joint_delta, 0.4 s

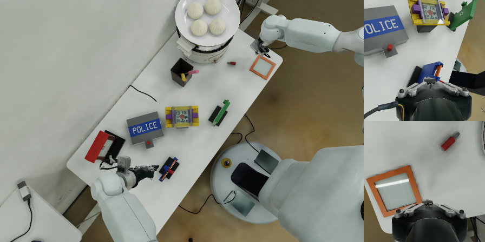R joints -6 27 -50 65 -5 -19 -64, 443 -552 25, -2 -12 -99, 96 -27 1, 0. L joints -45 -55 123 -62 -80 21 69, 499 256 179, -25 -44 -87, -81 -40 43, 0. Camera 434 161 1176, 10 -13 -99, -80 -60 0

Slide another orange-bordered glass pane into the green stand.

R490510499483504507511500
